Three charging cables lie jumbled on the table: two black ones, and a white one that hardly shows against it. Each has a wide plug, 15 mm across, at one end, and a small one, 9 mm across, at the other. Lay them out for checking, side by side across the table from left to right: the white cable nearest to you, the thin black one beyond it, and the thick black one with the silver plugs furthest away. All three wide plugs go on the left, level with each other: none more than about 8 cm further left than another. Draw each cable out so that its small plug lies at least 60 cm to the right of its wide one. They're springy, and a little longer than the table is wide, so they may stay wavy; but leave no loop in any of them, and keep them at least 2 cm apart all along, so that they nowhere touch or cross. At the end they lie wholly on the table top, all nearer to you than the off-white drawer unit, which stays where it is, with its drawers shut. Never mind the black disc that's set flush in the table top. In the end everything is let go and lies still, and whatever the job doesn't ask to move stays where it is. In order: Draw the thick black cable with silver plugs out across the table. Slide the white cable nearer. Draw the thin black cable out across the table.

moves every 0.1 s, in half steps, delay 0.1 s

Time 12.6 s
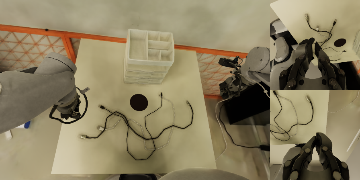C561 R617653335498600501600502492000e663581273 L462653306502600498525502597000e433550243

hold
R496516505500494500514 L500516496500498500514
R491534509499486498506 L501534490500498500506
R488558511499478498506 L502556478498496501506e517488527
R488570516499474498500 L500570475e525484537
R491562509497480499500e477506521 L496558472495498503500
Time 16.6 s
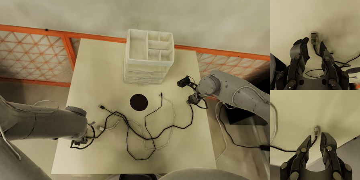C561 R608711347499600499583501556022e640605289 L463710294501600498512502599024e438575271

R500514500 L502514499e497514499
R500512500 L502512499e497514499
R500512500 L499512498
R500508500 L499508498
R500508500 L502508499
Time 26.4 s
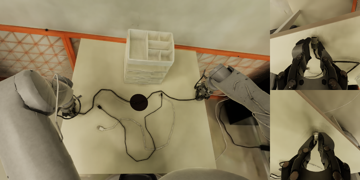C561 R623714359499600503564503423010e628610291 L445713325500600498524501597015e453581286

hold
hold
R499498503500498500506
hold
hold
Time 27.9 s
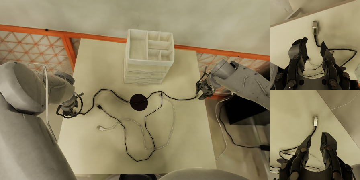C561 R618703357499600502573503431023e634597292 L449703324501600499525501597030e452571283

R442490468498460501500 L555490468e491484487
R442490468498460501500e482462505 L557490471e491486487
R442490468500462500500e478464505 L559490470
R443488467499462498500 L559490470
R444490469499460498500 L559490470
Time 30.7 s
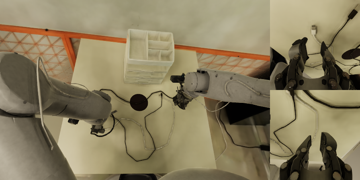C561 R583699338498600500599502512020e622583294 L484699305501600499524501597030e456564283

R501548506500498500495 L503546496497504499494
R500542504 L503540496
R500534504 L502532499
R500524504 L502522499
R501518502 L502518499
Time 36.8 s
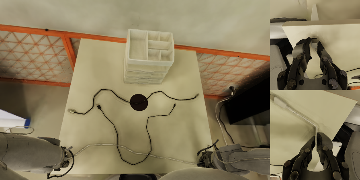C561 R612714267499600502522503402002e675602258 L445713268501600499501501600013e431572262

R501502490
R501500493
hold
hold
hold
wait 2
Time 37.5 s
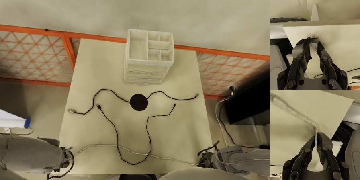C561 R612714266499600502519502402002e675602257 L445713268501600499501501600013e431572261

hold
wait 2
R500500500500500500514 L500500500500500500504
R501500502500500500506
L500500500500500500490
hold
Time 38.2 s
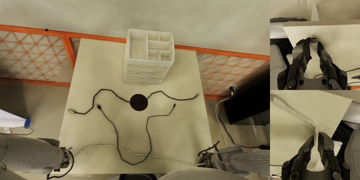C561 R612714266499600502519502402008e675602257 L445713268501600499501501600013e431572261

hold
hold
hold
R500498500502500499510 L500498500500500500514
R500496500500500500510 L500496500500500500508
R496474505500498500512 L503474505500502500512
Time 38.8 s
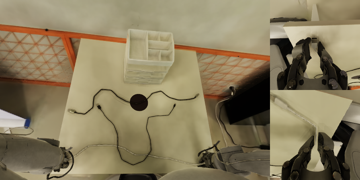C561 R612714266499600502519502402011e675602257 L445713268501600499501501600018e431571261

R494452510500498500506 L505454509500504500506
R486452537503492501500 L513452532500512500500
R481460558503484501500 L521460550500518500500
R484472554503486501500 L519472547501516502500
R482484560504486500500 L522484549501518502500
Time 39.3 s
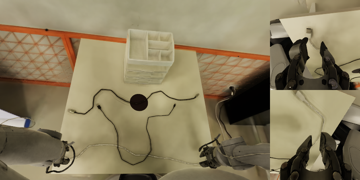C561 R610705272499600501527501404019e675598258 L448704273501600498510502600027e435563263

R479492566502482499500 L528492555500522500500
R475492575502480499500 L529494566502524499500
R484494550502488499500 L518496541502514499500
R484496550502486499500e483504523 L518496541501516502500
R480496559502482499500e475504530 L524496548499522503500
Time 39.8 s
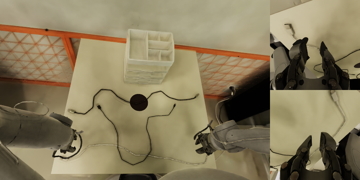C561 R605702287499600500541501409019e669596268 L454702286501600497527502596027e441562269

R474494573503480501500 L531492565502524499500
R484496545503488501500 L518496541502514499500
R484494550504488500500 L516496542501516502500
R480494559500482500500 L525496550498522501500
R475492575502480499500 L532492567502524499500
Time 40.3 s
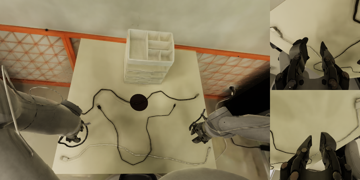C561 R601701299498600500553501415019e663596274 L460701297500600497542502591027e446562275

R484494550504488498500 L518496541503514501500e514504513
R483496548502488499500e464480531 L518496538501516502500
R478496560500482500500e452474538 L525496550500520500500
R479490578504478498500 L532494567502524499500
R486494549504486498500 L518496541501516502500
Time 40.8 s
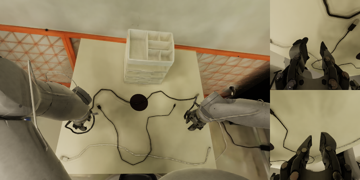C561 R596700314498600500565501424019e654592282 L466699310501600498557501582027e452563280

R483496548502488499500 L519496540501516502500
R479496557500482500500e445478532 L524496548500520500500
R473494572503482501500e432472535 L530494563500524500500e525514521
R488494550504488498500 L519496540501514502500e513512511
R488496541503488496500 L520498537503512501500
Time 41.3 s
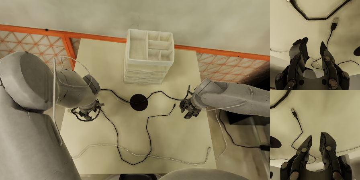C561 R591699327497600500574502433019e643589289 L472698321500600498570502572027e459565285

R488498541501486497500e451484518 L519498535500514500500
R484496541502488499500e444478519 L519496540500514500500
R492496539504490498500 L515496531500512500500
R492496532502492499500 L513498525500510500500
R492498523502494499500e462484509 L511498519501506502500
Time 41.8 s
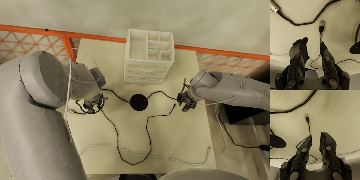C561 R589698336498600501580502440019e633586292 L476697329500600498577502564027e463567288

R493502517502494499500e459480509 L509498516501506502500
R498498517501494497500 L509500513
R497498515 L508500511502504499500e499506503
R496500514502496499500 L508500511500504500500e498506501
R497502511e466486505 L506498511500504500500
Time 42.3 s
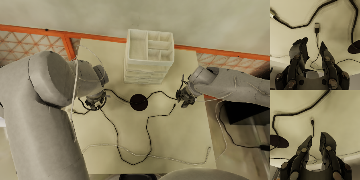C561 R588697340498600501582502443019e626584294 L478697332499600498580502560027e465568289

R496502509500496500500e462482505 L507498512
R500496512503494496500 L507500508
R499498507 L505500504
hold
hold
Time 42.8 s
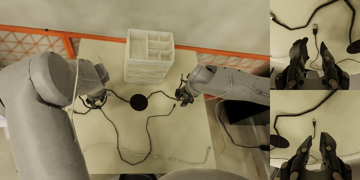C561 R587697342498600501584502445019e621583294 L479697334499600499581502559027e466570290

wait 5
R496520502500496500500 L501518502500502500500
R494538501500494500500 L503538501
R494550497497494499500 L503548496499502498493
R495548496497494499500 L501546497500502500493
R496540497498494501500 L499538498500502500495
R496534497 L503532501
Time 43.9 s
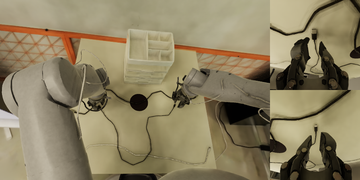C561 R586706343498600501587502450019e618588295 L479706334500600498582501558021e467576292

R497524499500498500500e480512502 L500522500
R499520498e482508501 L500518500
R502516499 L499514503
R499514498 L501514502e493516499
R498514496 L501512502e492516498
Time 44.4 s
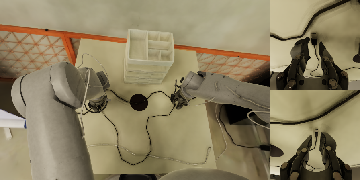C561 R586712343498600501587502451019e615592295 L479711334500600498582501557020e468581292

R499514498 L498512501
R501512497 L496510500
R501510497 L496508500
R499510498 L498508501
R500506500500500500481 L499504503501500502480
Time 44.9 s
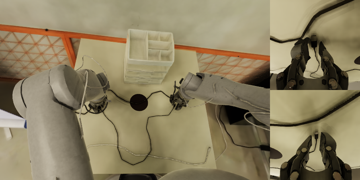C561 R586714343498600501587502451019e614594295 L479714334500600498582501557020e467583292

R499504498500498500481 L499502503501500502480
R499502498500500500491 L499500503500500500487
R499502498500500500494 L499500503500500500487
R501502497498500501494 L500500500500500500487
R501502497498500501494
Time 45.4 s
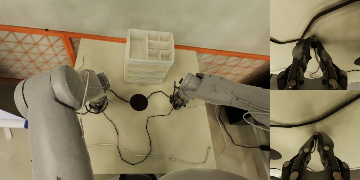C561 R585714343498600501588502452007e614594295 L479714334499600498582502557013e467583293

hold
hold
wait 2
R502486495502502499494 L500486496502498499490
R503470489 L499470489
R505434477503506501494 L497436481504494500490
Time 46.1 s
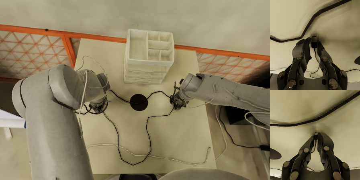C561 R586713342499600501587502451007e616592295 L479712333500600498582501557013e466581291

R509408470505510502494 L495412473505490502490
R510392465505510502494 L496398468506490499490
R511388462505510502494 L497392465506490499490e434422438
R515388460505512502494 L492392461506486499490e427430424
R518388458506514503494 L498394462507484496490
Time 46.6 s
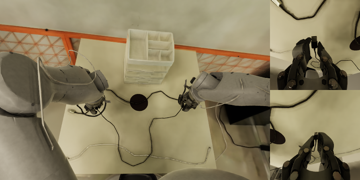C561 R589691333499600505582504444007e627571290 L477690324498600502576500564013e455562281

R523390455506514503494 L489396456508482498490
R525392454506516503494 L481396453508478498490
R527394453506516503494e534408425 L481398449507478496490
R529394452506516503494e525410416 L482398451507478496490
R531394456507516501494 L483398452507478496490
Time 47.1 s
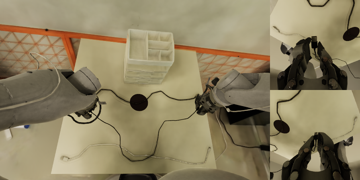C561 R595665320497600510573509432007e639550275 L473664311499600507563496577013e441547257

R531396456507516501494 L482398455510478497490e510434385
R539426467506518503494 L471428463507476496490e530434409
R549454478505522504494e515462428 L451456470504474500490
R557496492499524503494e503480464 L445498482501474497490
R563522507498522501494 L444526494498476496490e516486505
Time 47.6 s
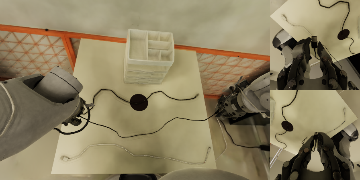C561 R605648312497599514560513421007e646537256 L465647301499599511545490589013e441537235

R559536509496522502494 L444538498496478497490e519488526
R556540511496522502494e508512514 L440542494494480501490
R556544511496522502494e503512519 L446546497495480498490
R558544510496522500494 L447548499496478497490
R537528505496514502494 L465530499496486497490e498508522
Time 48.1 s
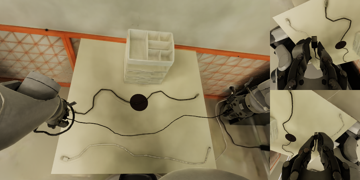C561 R620657315499599512543511411007e648540258 L452657301500600509528492596013e441537239

R530536504496512502494 L470536496496488497490e499510528
R533550507496516502494 L465550499496484500490
R541560505494518501494 L460562494493482499490
R533564502491518500494e500536541 L471566497492486498490
R523570501491516500494e497540545 L478570498492488498490
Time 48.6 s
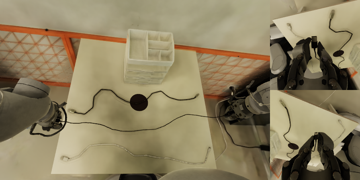C561 R629669316499600508530508405007e650546264 L443669300500600505515495599013e438544246

R521572500493514499494 L483572498493488499490
R512546498496510500494 L487546498496492500490
R510548497496506500494 L492548498497494499490
R510560501496506500494 L491562500497494499490
R511574499494508501494 L490574494495492498490
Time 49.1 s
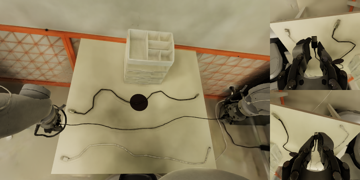C561 R634684317500600504521504402007e650555272 L439683300500600501508499600013e434554253

R504548498496506502494 L494548497497494499490
R501548497 L496548497
R496560502 L499562503
R498574496 L500576496
R496544497 L499546494
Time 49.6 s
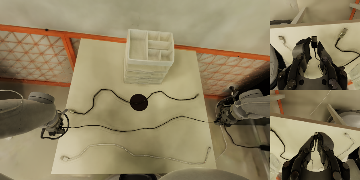C561 R635699317499600502517502402007e650566279 L439699300501600500504500600013e433565260

R488538500499490498494 L504540495497502499490
R481546506500482500494 L509546504
R483536498498486501494e498534513 L508536498
R479520500500480500494e498520508 L512520498498504501490
R468512504501470502494 L518514504500506500490
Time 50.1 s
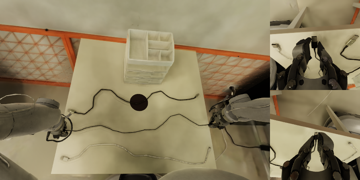C561 R633709317500600502528501404007e647575284 L440709300501600499506501600013e434573266

R472508504499478503494 L514510504
R477506504500482500494 L510508501500504500490
R480508504500480500494 L512508505
R474508503500478500494 L513508502
R483504502500484500494 L510506501500502500490
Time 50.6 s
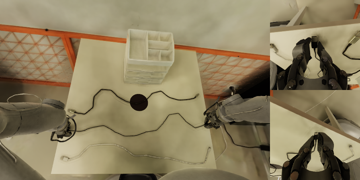C561 R627711317499600501547502412007e644577286 L443711300501600499509501600013e436575269

R483504502501488502494 L507506501
R488506502500490500494 L507506501500504500490
R488506502500490500494 L507508501
R488506502500490500494 L506508503e497510499
R490504503500494500494 L504504503e496508497
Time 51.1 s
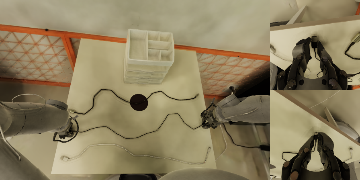C561 R625713317499600501555501417007e641578288 L446713300501600498511502599013e436576270

R492502502 L501504502
R495504503e506506499 L500506500
R496502502e506506499 L498504501
hold
hold
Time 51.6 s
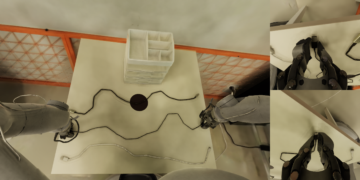C561 R624714317499600501557501418007e641579288 L446714300501600498511502599013e436577270

hold
R498498501501498502508
hold
hold
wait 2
R498500501500500500514 L501498502500500500514
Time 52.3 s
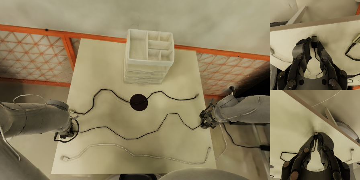C561 R624714318499600502557502418008e642579288 L446714300501600499511501599013e436577270

R500498500500500500510 L501498502500500500509
R500476500500500500512 L500476500500500500514
R500454500500500500506 L500454500500500500508
R514430504500500500505 L491430500500500500505
R528416505 L484416500
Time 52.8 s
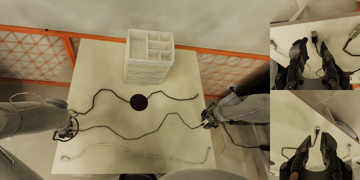C561 R624708317499600501558501418023e643574286 L446707300501600498511502599029e435573267

R551414511 L474416503e471454429
R565418510e550450445 L470420503e473462426
R571424509e552460444 L469426501
R566428512 L470430503
R550448509 L476448502
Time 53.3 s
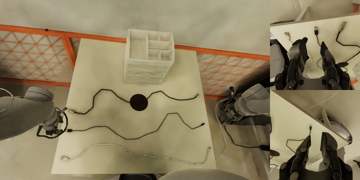C561 R637688318499600500558501419024e652561275 L439688300501600497511502599029e430562253

R536464508 L482466501
R518482504 L492484498e511478499
R509494504 L496496497e510486506
L500500496
L500502496
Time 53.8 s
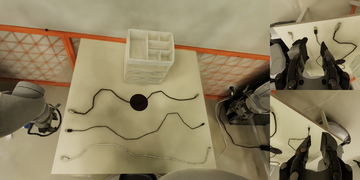C561 R643682319499600501558502418024e654557271 L436681300501600499511501599029e431556249

L500502496
hold
hold
hold
hold
hold
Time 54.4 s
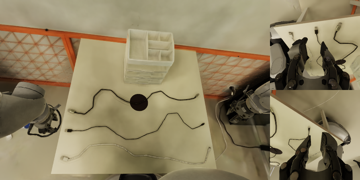C561 R643682319499600501558502418024e654557270 L436682300501600498511502599029e431556249

hold
hold
hold
hold
hold
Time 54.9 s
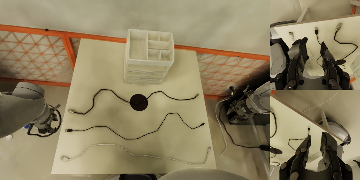C561 R643682319499600501558502418024e654557270 L436682300501600498511502599029e431556249

hold
hold
hold
hold
hold
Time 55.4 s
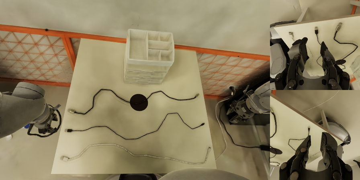C561 R643682319499600501558502418024e654557271 L436682300501600498511502599029e431556249

done
